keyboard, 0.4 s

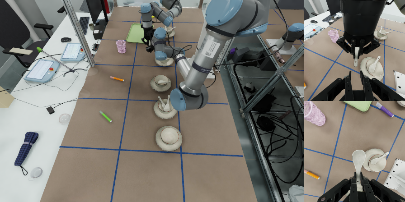R -16 828 1150, 9 99 -14, 97 -6 25, 16. L 6 814 1075, -16 83 53, 94 -3 33, 33. Camera 1016, 0 82 57, 100 0 0

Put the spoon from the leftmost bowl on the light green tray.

R> a44 f32 w99 i3 e26 j1 x16 L> d33 f17 s102 k2 q27 l14
